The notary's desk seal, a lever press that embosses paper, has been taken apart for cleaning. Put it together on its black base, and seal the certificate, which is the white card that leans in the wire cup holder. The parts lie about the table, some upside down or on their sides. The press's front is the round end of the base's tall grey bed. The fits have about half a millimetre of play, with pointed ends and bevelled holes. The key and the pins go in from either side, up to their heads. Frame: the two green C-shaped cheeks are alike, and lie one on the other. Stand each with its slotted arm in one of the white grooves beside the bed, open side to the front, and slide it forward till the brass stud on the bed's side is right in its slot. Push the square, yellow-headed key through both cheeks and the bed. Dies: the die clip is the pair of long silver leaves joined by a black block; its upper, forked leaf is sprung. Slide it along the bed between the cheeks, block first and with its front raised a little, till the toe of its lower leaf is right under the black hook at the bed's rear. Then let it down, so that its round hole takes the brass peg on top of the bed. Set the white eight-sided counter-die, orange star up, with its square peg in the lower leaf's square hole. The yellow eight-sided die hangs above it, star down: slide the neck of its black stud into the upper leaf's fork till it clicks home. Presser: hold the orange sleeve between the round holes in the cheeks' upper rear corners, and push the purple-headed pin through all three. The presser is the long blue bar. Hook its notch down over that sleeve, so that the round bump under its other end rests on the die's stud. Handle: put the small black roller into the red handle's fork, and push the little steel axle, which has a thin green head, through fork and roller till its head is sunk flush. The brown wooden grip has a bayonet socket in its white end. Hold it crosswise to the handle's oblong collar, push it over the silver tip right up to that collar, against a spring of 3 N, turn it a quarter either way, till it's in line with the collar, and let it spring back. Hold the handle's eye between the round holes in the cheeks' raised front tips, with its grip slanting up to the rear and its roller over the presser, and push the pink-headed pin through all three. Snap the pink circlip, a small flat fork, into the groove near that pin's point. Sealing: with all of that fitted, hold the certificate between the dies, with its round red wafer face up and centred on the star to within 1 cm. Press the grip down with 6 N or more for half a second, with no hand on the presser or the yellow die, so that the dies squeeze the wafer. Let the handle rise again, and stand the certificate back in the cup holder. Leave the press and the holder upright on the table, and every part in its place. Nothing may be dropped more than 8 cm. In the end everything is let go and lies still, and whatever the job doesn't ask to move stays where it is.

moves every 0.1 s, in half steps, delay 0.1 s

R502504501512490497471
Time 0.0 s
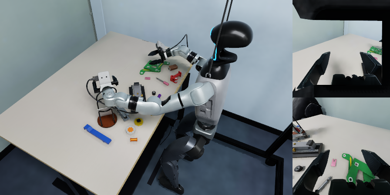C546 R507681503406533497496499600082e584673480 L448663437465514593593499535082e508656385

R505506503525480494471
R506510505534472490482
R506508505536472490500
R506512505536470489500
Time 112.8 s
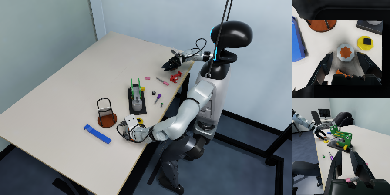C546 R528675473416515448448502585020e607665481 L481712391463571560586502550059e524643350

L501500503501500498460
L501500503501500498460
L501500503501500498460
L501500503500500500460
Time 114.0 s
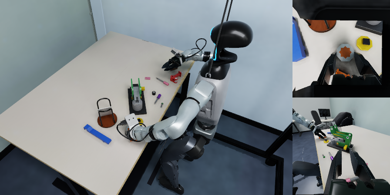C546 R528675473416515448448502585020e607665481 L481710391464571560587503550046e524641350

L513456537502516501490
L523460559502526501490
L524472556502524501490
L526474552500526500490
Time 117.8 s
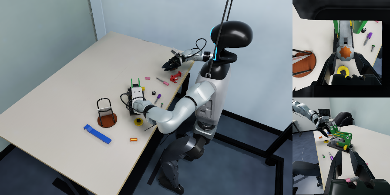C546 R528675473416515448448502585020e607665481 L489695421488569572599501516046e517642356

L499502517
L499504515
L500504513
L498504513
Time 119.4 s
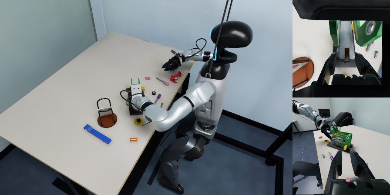C546 R528675473416515448448502585020e607665481 L488697428487569572599501516046e514646360

L503512499
L504512500
L506508501
L504508500
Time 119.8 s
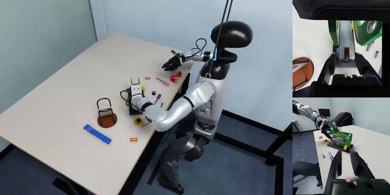C546 R528675473416515448448502585020e607665481 L488698428487568572599501516046e514646360

L504510500
L503510499
L504510500
L506508501
L503506499498500499515
L498502499501498498515
L500494491501498498514
L503486484
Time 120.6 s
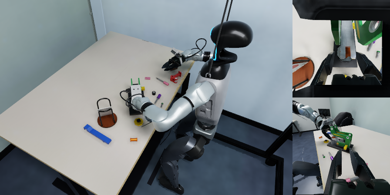C546 R528675473416515448448502585020e607665481 L488698428486568572599502517058e514646360

L509476471501500498506
L512472466503500499506
L517490450509494500500
L521512441515488501500
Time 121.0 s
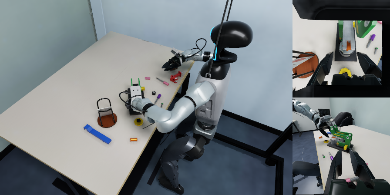C546 R528675473416515448448502585020e607665481 L488695421484568571598503519065e517642356

L520518445519486502500
L515516450522484506500
L514520447520484505500
L513522444517484506500
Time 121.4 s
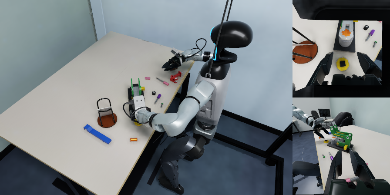C546 R528675473416515448448502585020e607665481 L491698411478561576596501527065e523639350

L508514460513488506500
L508514464509490504500
L510516465508490502500
L511520463504490500500
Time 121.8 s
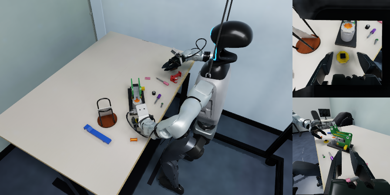C546 R528675473416515448448502585020e607665481 L492701404470554579594502535065e526639348

L510516469504492500500
L509516476503494499500
L510516478504494497500
L509520486
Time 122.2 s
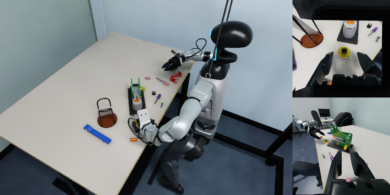C546 R528675473416515448448502585020e607665481 L493702400465550579592502539065e527640347

L509524491
L507528494500496496500
L507524494
L505518494
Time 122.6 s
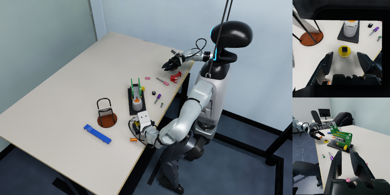C546 R528675473416515448448502585020e607665481 L493704399464549580591502540065e527642347

L508514493
L510512494
L510512494
L510512494
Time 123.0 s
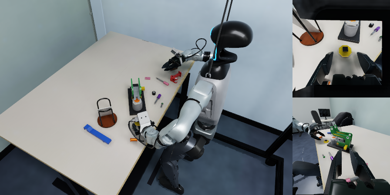C546 R528675473416515448448502585020e607665481 L492705399463549579591502541065e527643347

L507510494
L506508496
L504504497
L502502496
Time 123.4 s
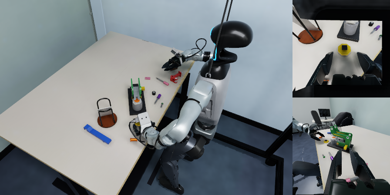C546 R528675473416515448448502585020e607665481 L493706399464550579591501541065e527643347

L501500498
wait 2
L495510511
L493518519
L490524522
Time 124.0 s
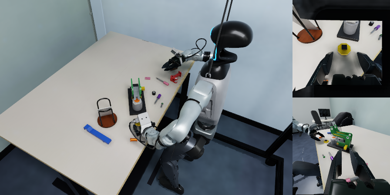C546 R528675473416515448448502585020e607665481 L493707400464550579591500541065e527644347

L490520515
L491516514
L491512514
L491510514
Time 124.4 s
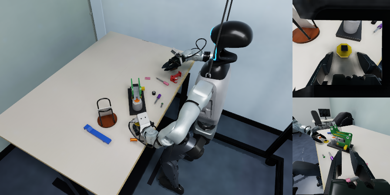C546 R528675473416515448448502585020e607665481 L492711402464550579591500541065e526649349

L493506510
L493506510
L494506513
L495506511
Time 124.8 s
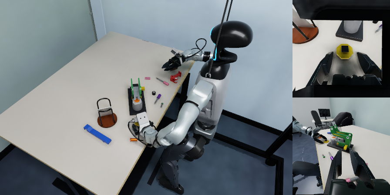C546 R528675473416515448448502585020e607665481 L492712404464551579591500541065e526650349

L495504506
L496500503
L498500504499498502460
L499500502499500502460
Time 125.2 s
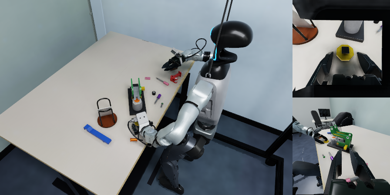C546 R528675473416515448448502585020e607665481 L491713405464550579591501542059e526652350

L501500503500500500460
L499500502500500500460
L497500501500500500460
L497500501500500500460
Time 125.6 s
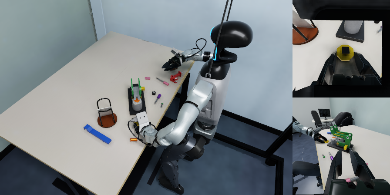C546 R528675473416515448448502585020e607665481 L491713405463550578591501542046e526652350

hold
hold
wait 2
L500488500
L500476500
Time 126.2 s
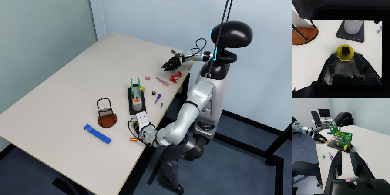C546 R528675473416515448448502585020e607665481 L491713405464550578591501541046e526651350

L502460505500502500490
L499446511502504501490
L496432527498518499490
L495422542493532497490
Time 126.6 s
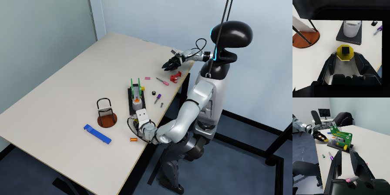C546 R528675473416515448448502585020e607665481 L491707405466552578592502539046e525646349

L496422549491536496490
L501430545487534494490
L502456532491522496490
L500476522496512498490
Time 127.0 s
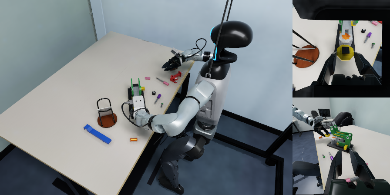C546 R528675473416515448448502585020e607665481 L490694413482557580598502520046e523639351

L499490515
L497488521
L494486517
L496488514
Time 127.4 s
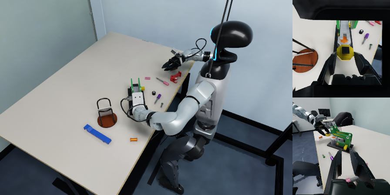C546 R528675473416515448448502585020e607665481 L490693415486559580599501516046e522639352

L496488509
L497490507
L497488507
L497488507
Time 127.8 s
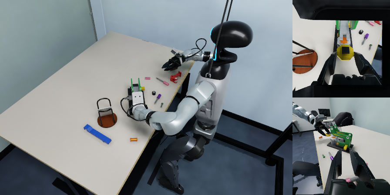C546 R528675473416515448448502585020e607665481 L490693416487559579599500516046e521639352

L497488507
L497490507
L497492505
L498496504
hold
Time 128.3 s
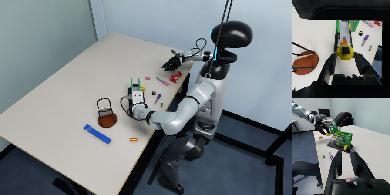C546 R528675473416515448448502585020e607665481 L490692417486558580599501516046e521639352

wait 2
L499498502
L498498504500502500490
L498500508
L498502508
L498502510
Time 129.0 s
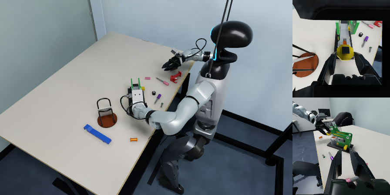C546 R528675473416515448448502585020e607665481 L489691418487557581599501515046e521639352

L497500512
L498500508
L498500510
L498500513
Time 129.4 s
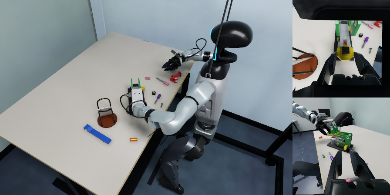C546 R528675473416515448448502585020e607665481 L489692420487558581599501515046e520640353

L499500511
L498500510
L498500514
L497500512
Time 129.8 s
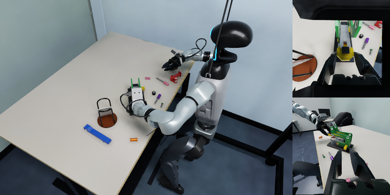C546 R528675473416515448448502585020e607665481 L489692422487558581599500515046e519641354

L495500511
L497502512
L498500510
L498502510
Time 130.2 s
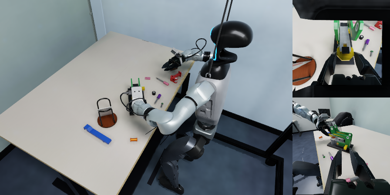C546 R528675473416515448448502585020e607665481 L489692424487558581599500515046e518642355

L497502512
L498502510
L497502507
L498502510
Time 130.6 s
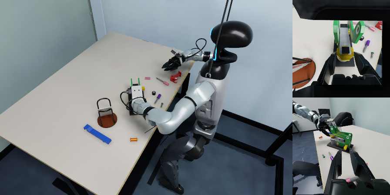C546 R528675473416515448448502585020e607665481 L489692426487557581599500515046e517643356

L497502512
L497502512
L498502510
L497502512
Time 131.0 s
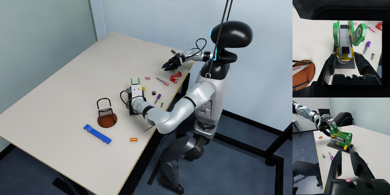C546 R528675473416515448448502585020e607665481 L489693428487558581599500515046e517644357

L498502508
L497500505
L500500500
hold
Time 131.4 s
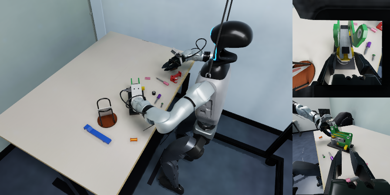C546 R528675473416515448448502585020e607665481 L488693429487558581599501516046e516645358

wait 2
L500500500500500500515
L500500500500500500515
L500500500500500500513
hold
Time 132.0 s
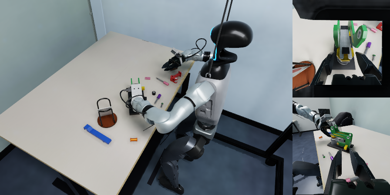C546 R528675473416515448448502585020e607665481 L488692429487557581599501515057e516645358

hold
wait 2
L501494489
L503488479
L505478467500502500474
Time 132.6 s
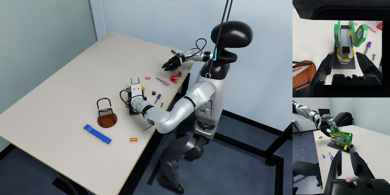C546 R528675473416515448448502585020e607665481 L488692428486558580599501516059e516645357

L506470459500504500474
L503480457494516508484
L502494459489528515500
L499506460483538521500
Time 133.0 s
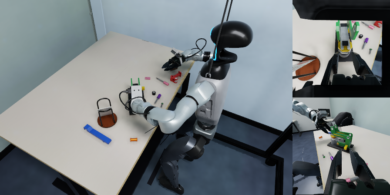C546 R528675473416515448448502585020e607665481 L489689421490560580599504510034e519639354

L495510451480538524500
L495512451478538523500
L495510451478536523500
L495510451479536521500
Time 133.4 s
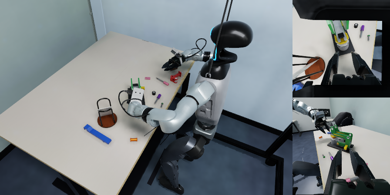C546 R528675473416515448448502585020e607665481 L488690414500567574598516486034e520638353

L495512451481536522500
L495512451481538522500
L496512452481538522500
L496512452479538521500
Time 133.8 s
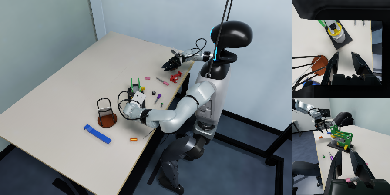C546 R528675473416515448448502585020e607665481 L488691407505575566590525465034e520638353

L496512454479538521500
L496512454479538521500
L496512452479538521500
L497512450481538522500
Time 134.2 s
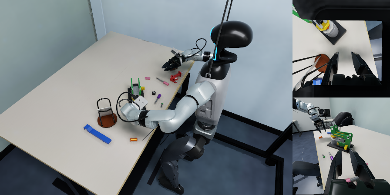C546 R528675473416515448448502585020e607665481 L486693399510584554574530440034e519638354

L496510452481538522500
L498510453479538521500
L496510452479538521500
L496510452479538521500
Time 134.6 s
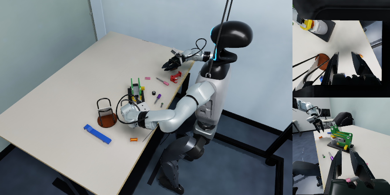C546 R528675473416515448448502585020e607665481 L486694392510590542553531421034e519638354

L494510453481536522500
L496510454482536520500
L495508451482536520500
L496506463485524513500
